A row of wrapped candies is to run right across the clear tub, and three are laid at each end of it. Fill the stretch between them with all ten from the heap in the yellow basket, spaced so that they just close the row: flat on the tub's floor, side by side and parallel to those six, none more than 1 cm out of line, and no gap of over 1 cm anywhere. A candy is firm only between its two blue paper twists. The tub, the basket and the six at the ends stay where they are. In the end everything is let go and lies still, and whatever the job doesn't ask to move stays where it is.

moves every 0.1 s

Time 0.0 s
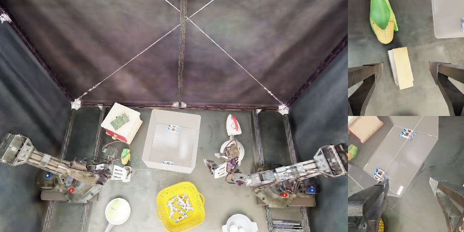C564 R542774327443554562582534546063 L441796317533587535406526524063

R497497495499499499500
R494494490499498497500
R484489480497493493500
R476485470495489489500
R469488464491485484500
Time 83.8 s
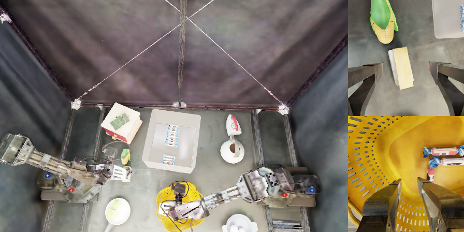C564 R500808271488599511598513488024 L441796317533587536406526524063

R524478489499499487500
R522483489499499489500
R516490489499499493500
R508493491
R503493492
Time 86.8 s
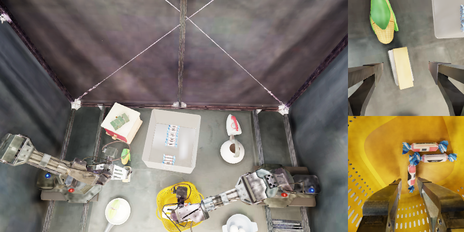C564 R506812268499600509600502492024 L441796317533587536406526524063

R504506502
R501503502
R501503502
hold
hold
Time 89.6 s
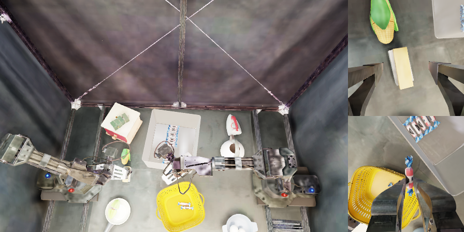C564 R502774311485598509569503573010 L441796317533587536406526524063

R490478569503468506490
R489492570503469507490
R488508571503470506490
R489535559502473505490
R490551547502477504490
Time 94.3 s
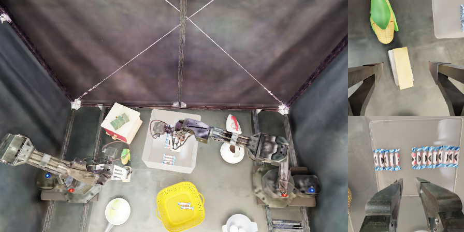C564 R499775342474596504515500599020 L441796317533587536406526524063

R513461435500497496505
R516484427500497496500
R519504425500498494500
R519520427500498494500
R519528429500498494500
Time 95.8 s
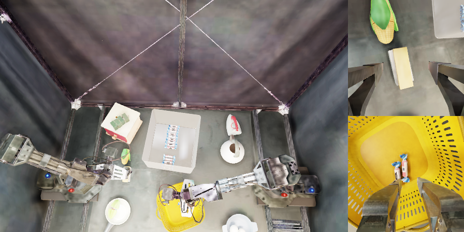C564 R512801281486599500511502599024 L441796317533587536406526524063

R504512499
R504511500501499497500
R504511499501499497500
R505511499501499497500
R503507500
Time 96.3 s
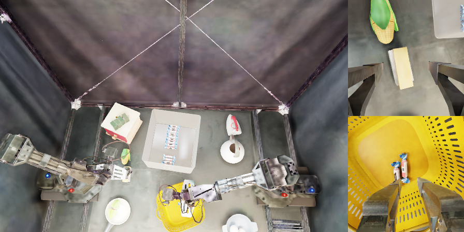C564 R513803281488599500510501599024 L441796317533587536406526524063

R502504499
R501503500
hold
hold
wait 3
R500507500
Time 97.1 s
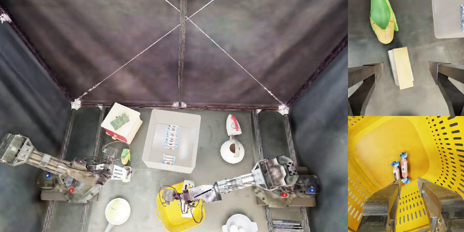C564 R514804281489599500510501599024 L441796317533587536406526524063

R500514500
R500518500
R499518501
R499514500
R499509500
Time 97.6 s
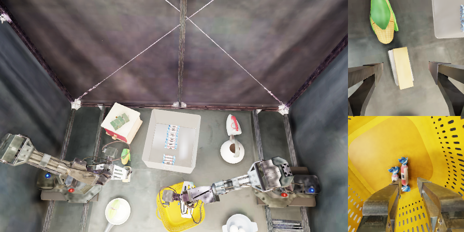C564 R513811281489599500510501600024 L441796317533587536406526524063

R499506500
R499506500
R498505500
R498506500
R499504501
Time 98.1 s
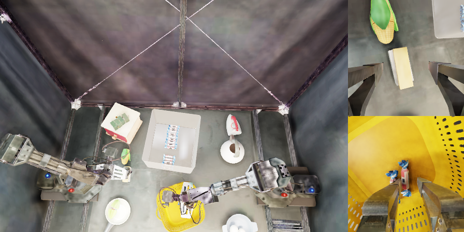C564 R513814281489599500510501600024 L441796317533587536406526524063

R499501501
hold
hold
R499499501500501500482
R499499501500501500482
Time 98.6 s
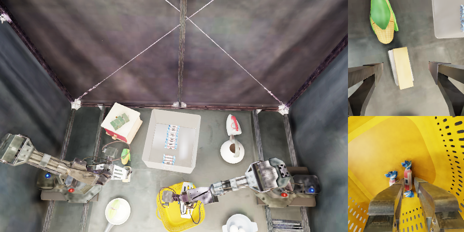C564 R513814281489599500510501600012 L441796317533587536406526524063

R499500501500501500492
hold
hold
hold
R497495500500500501491
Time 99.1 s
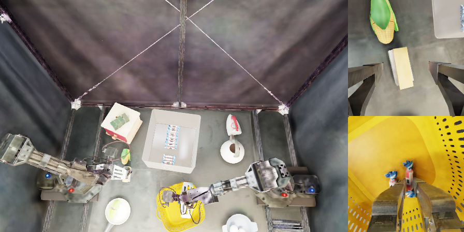C564 R513814281489599500510501599010 L441796317533587536406526524063

R497491499500500502491
R493483499499500505491
R490474499499500507491
R490457502499500507491
R492447504499500505491
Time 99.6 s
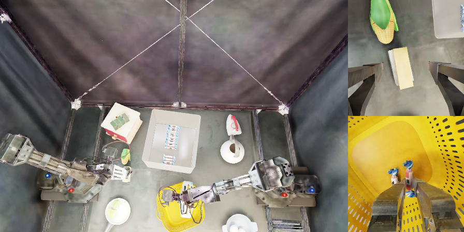C564 R512807281486599500510501599010 L441796317533587536406526524063

R490434516499501505491
R489428529500501505491
R486428545500502505491
R485431553500502505491
R484439563500502505491
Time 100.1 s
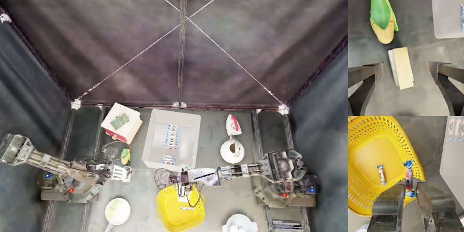C564 R508784294483599501511501599010 L441796317533587536406526524063

R483445567500502506491
R482457571500502506491
R482468575500502505491
R482496573500502504491
R482516571500502504491
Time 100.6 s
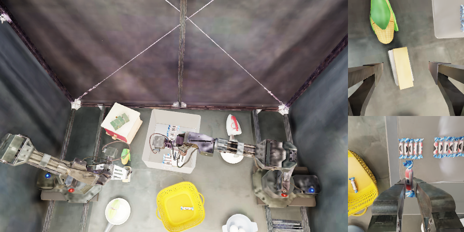C564 R500770329477597503514501599010 L441796317533587536406526524063

R485541556500501504491
R487556542501501504491
R491568525
R495573514
R498564508
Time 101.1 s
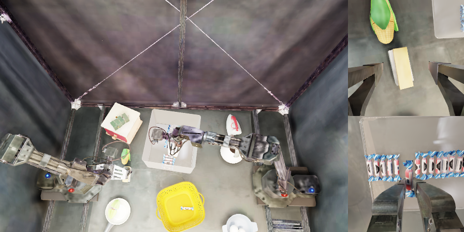C564 R496797344474597504515500599010 L441796317533587536406526524063

R499553505
R500537504
R500526503
R501513502
R502505502
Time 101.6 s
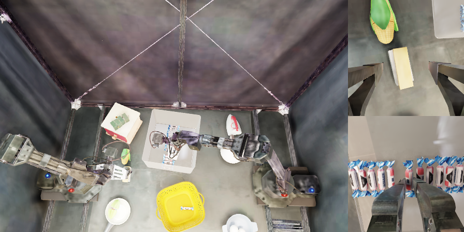C564 R496811345474596504515500599010 L441796317533587536406526524063

hold
hold
hold
hold
hold
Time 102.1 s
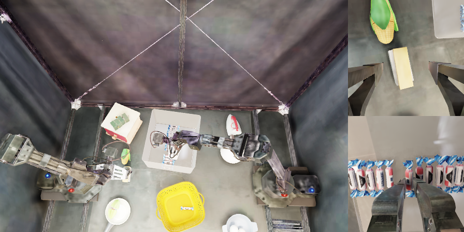C564 R496811346474597504515500599010 L441796317533587536406526524063

R499498500
R499498500
R498497500500500501514
R499498500500500501509
R499498501500500501506
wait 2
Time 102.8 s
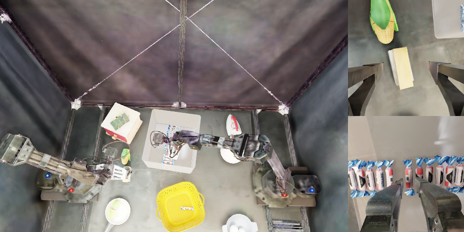C564 R496811346474596504515500599019 L441796317533587536406526524063

hold
R499495500
R498491500501500502500
R496482501501500503500
R494474501502500505500
R495461501502500504500
R497452499
R499439493
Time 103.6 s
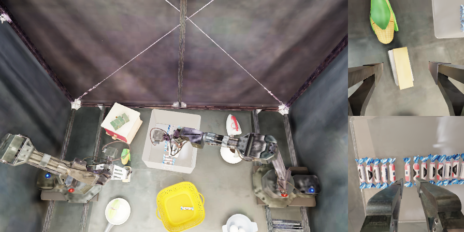C564 R496802346471596505514500599019 L441796317533587536406526524063

R500428489500500501500
R504426475500499499500
R507430460500497498500
R512450441500496497506
R516466430500496497506
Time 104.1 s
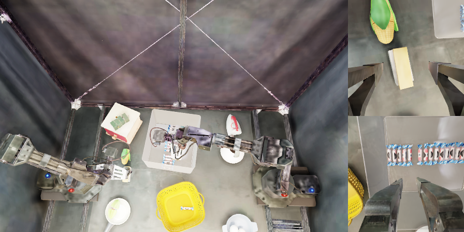C564 R500774332474597503513500599022 L441796317533587536406526524063

R520488425500496495500
R523503425500496494500
R524517427500496494500
R523523429500497495500
R523531432500497495500
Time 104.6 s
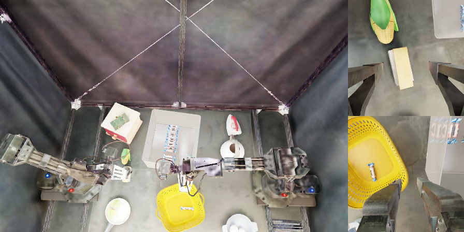C564 R510778300482598501509500600024 L441796317533587536406526524063

R522536434500497495500
R519541442500497496500
R517547448500497496500
R513550463500498496500
R510550474501498496500
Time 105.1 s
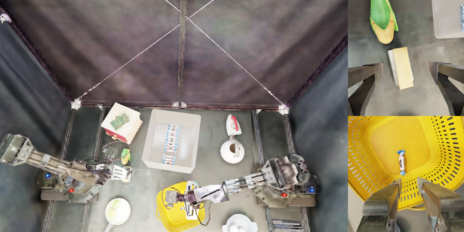C564 R516792278486599499506502600024 L441796317533587536406526524063

R505539486501499497500
R505532493
R504521496
R503513497
R504510497
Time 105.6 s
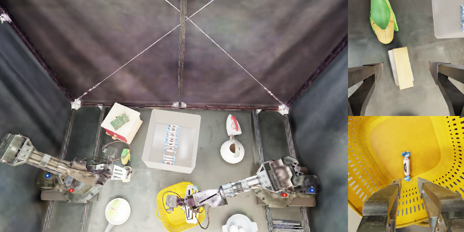C564 R517802275487599499505502600024 L441796317533587536406526524063

R503509497
R503509497
R503508497
R502506498
R502504499
hold
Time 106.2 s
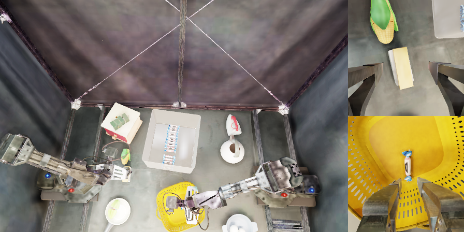C564 R518804275489599500505501600024 L441796317533587536406526524063

hold
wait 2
R499505500
R498511500
R497516499500499500500
R497520500500498500500
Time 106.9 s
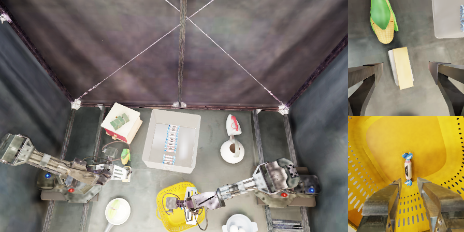C564 R517808275489599500505501600024 L441796317533587536406526524063

R497517500
R498515501
R498510501
R498507500
R499504500
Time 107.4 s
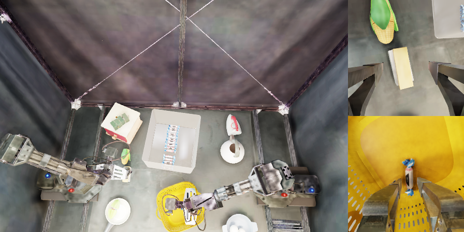C564 R517814274489599500504501600024 L441796317533587536406526524063

hold
hold
hold
hold
hold
hold
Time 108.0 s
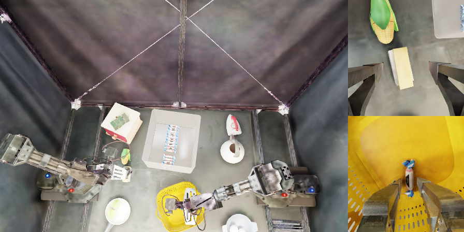C564 R516814274489599500504501600024 L441796317533587536406526524063

R500499501500500500482
R499498501500500501482
R499498501500500501492
hold
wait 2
R498494499
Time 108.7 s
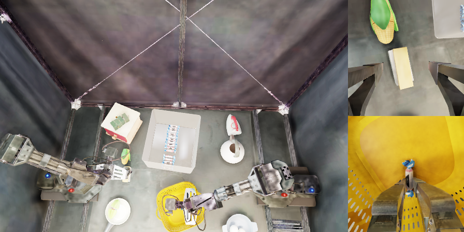C564 R517814275489599500503501600010 L441796317533587536406526524063

R498491499499500502491
R494482498499500505491
R491474498498500507491
R492461501498501506491
R494452505499501504491
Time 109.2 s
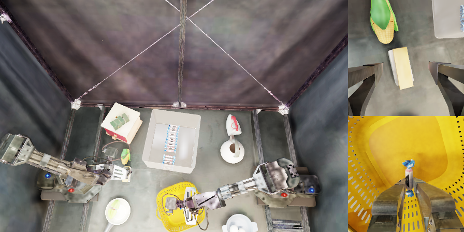C564 R516806275485599499503502600010 L441796317533587536406526524063

R491440519500502503491
R486433532500503503491
R481432547500504504491
R479436556500504505491
R477444563499505505491
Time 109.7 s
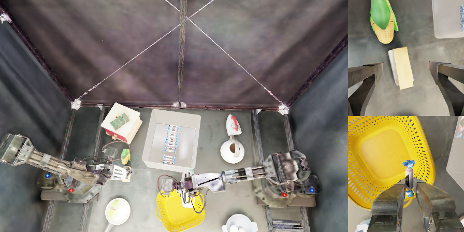C564 R510782292482598500505500600010 L441796317533587536406526524063

R477450567499505505491
R476461571500505505491
R476471573500505505491
R476496574500505504491
R476513573500505504491
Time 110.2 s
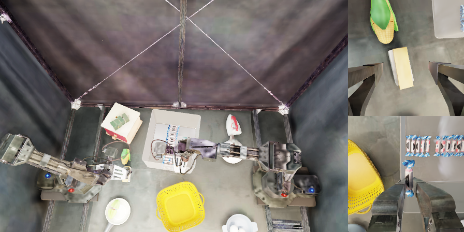C564 R502771324476597503511500599010 L441796317533587536406526524063

R479538560500504503491
R482555547500503503491
R486566529499502503491
R492572517
R495565509
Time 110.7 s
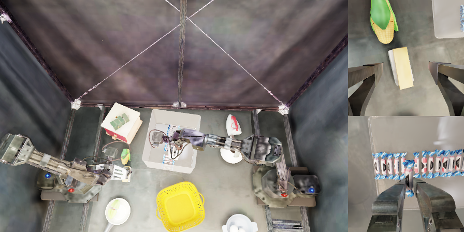C564 R496796341474596504514500599010 L441796317533587536406526524063

R497556505
R498539504
R499528503
R499515502
R499507502
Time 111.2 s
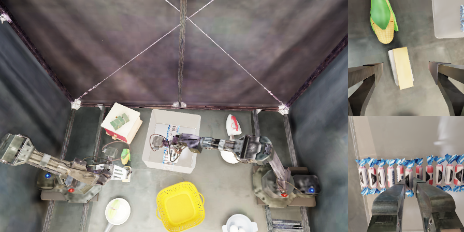C564 R496810341473596504514500599010 L441796317533587536406526524063

R500503501
hold
R500502501
R499500502
hold
